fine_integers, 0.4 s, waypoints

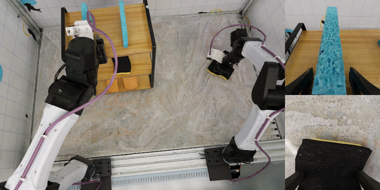R 416 -351 14, 10 14 -99, 84 -54 1, 55. L 398 198 369, 93 5 -37, 5 -100 -2, 53. Camera 28 58 873, 32 -2 -95, -9 -100 -1
41646,-35064,1379,-26753,-14732,-2365,5546,39771,19816,36860,-25686,-493,-17342,5251

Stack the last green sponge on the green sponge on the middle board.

41261,-34563,2706,-26615,-14768,-2021,5238,37692,20112,38357,-25450,-887,-17953,5966
